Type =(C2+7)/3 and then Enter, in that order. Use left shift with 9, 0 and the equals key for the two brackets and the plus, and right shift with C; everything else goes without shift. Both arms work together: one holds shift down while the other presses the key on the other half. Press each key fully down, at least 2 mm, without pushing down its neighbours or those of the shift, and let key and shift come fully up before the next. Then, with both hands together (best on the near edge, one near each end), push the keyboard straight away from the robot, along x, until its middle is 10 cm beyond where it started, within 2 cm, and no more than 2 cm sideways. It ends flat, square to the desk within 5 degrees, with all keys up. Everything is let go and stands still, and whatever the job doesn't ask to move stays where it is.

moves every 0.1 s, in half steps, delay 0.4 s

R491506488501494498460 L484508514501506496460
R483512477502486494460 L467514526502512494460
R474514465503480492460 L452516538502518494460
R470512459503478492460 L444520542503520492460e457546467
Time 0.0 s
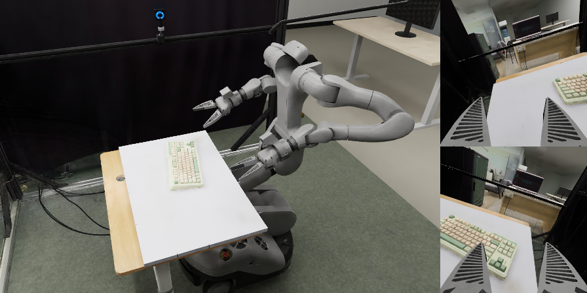C535 R478726640413537468457475587119e635689672 L518725520413535465474527593119e670663517

R468512459502478494460 L443520539503520492460e448544462
R468516461504478495460 L441518538503520492460
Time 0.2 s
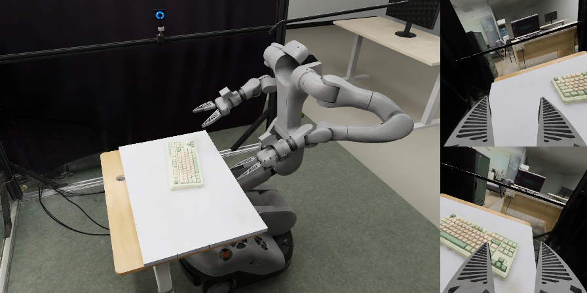C535 R477728638415539464453475585074e632694673 L516727522413538469478526594075e668665515

R468518461505478493473 L443522541503520492474
R468516461503478492494 L443520539501520492495
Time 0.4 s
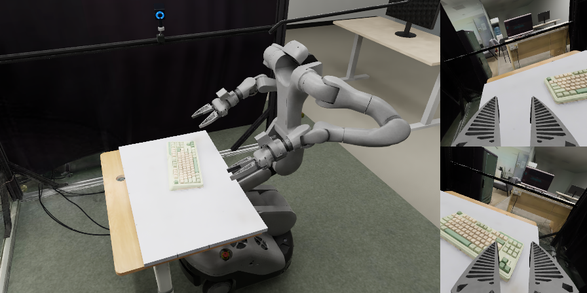C535 R474729634420543458445476580041e625702676 L511730527412541476485525596041e664669511

R466518460503478492500 L442522536500520494500
R466520460505478493500 L440522536500520494500
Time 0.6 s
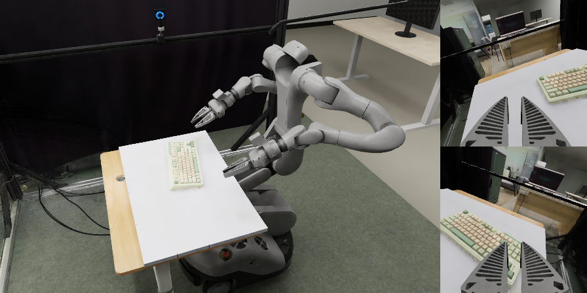C535 R471731631424545453439476576006e616710679 L506732531412544483493523597005e658672507

R467520462505478493500 L442522536503520492500e410492450
R468522465505478493500 L439520533500520494500e408488454
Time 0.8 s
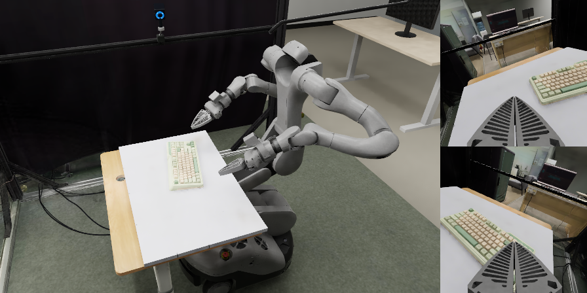C535 R468734626431549446431478569000e604717683 L500736537413548491502521598000e649676502

R466524464505478493500 L437520533499520496500
R467524462505478493500 L434514529501518496500
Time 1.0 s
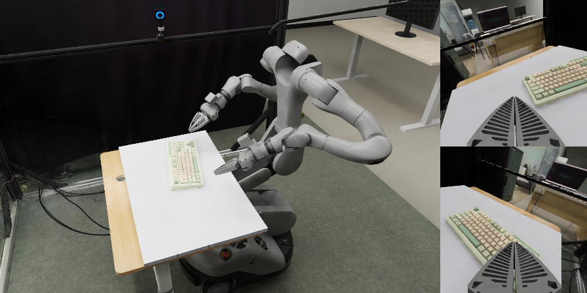C535 R465736623436551443426479564000e596720685 L497739541414550496508520598000e643676498

R478514477501486496500 L454498511500510500500
R480512480501486496500 L453496506498510499500
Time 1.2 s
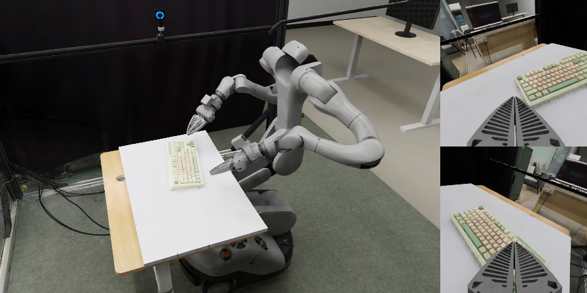C535 R463739619442554439421480558000e586723688 L492743546416554504516518597000e634676494

R482520472502484494500 L460518524502514494500e452534497
R478518473504484495500 L451508516501512498500e455538501
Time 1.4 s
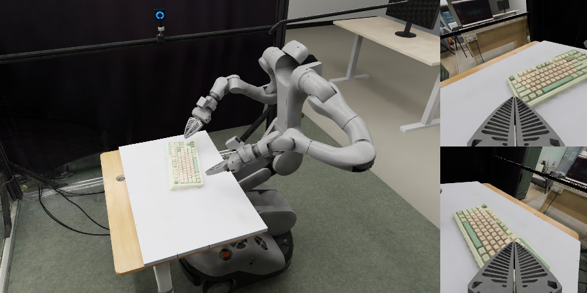C535 R460742616449556435416482551000e578724689 L488747550418556511523515596000e627676491

R481512476503486497500 L458506515501510498500
R483508481501490498500 L469506510501508498500
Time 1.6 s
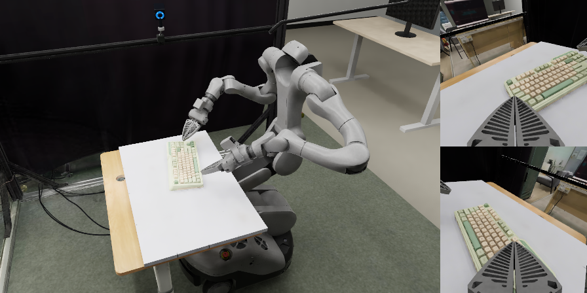C535 R457744613453558433413484546000e570724690 L484748553420558515528515595000e620679490

R488508485501492498500 L473502505500506500500
R492508487501494498500 L480506508
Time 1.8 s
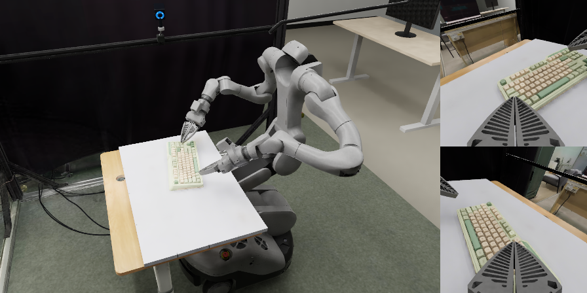C535 R455746611458560432410485542000e565724691 L480750555421559519532513594000e616682490

R493506489501494498500 L485506507501504498500
R497504490501494498500e477490515 L488506504
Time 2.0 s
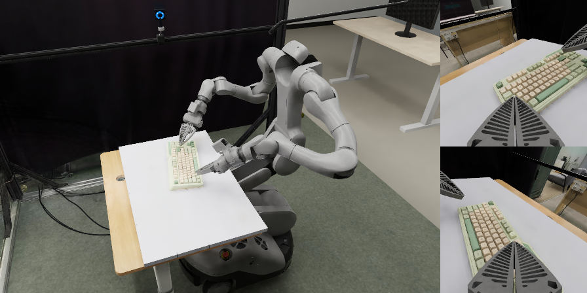C535 R454747610460560431409485539000e562724691 L478751556422559521535513593000e614683490

R497502490e479490516 L487504500
R493504495503496499500 L492506504499502497500
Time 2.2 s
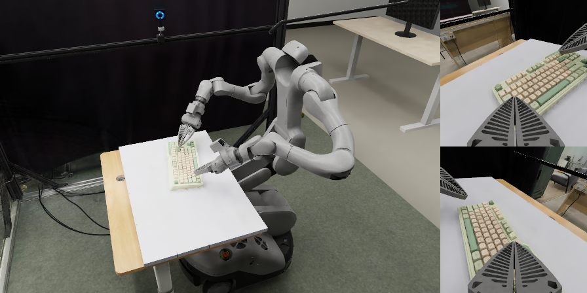C535 R453748609462561430408485538000e560724691 L476751557422559522536513592000e611684490

R496506494 L492506505
R496504494501496498500 L490504503501504498500
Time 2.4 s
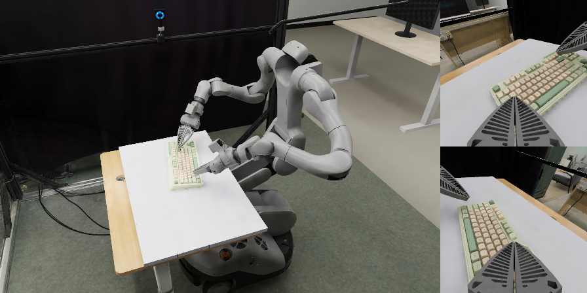C535 R453748607464561429407486535000e557723692 L475752558423559524537512592000e610685490

R500504494 L493504502
R499500496 L494500498
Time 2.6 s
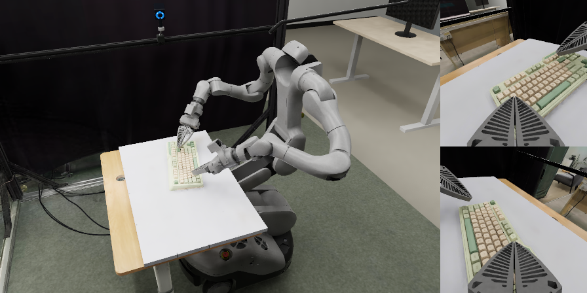C535 R452749607465562430407486535000e556722693 L474753558424560524538512592000e609686490

R501500496
R501500496
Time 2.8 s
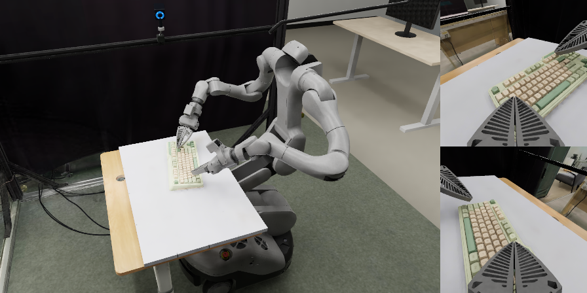C535 R451749607466562430407487534000e554722693 L473753559425561525540511591000e607686490

R504500495
R504500495
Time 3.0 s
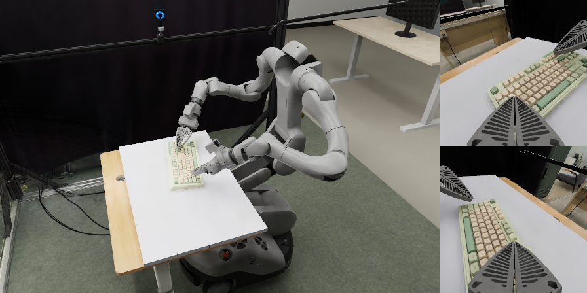C535 R451749607466562429407487533000e554722693 L473753559425561525540511591000e607686490

hold
hold
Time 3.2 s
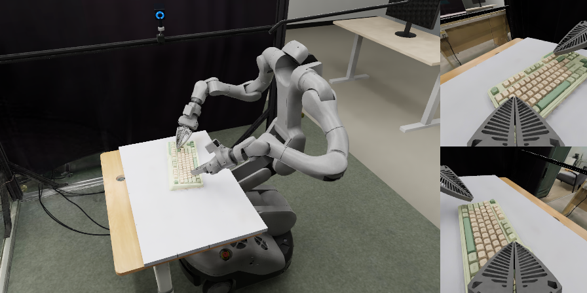C535 R451749607466562430407487533000e554722693 L473753559425561525540511591000e607686490

hold
hold
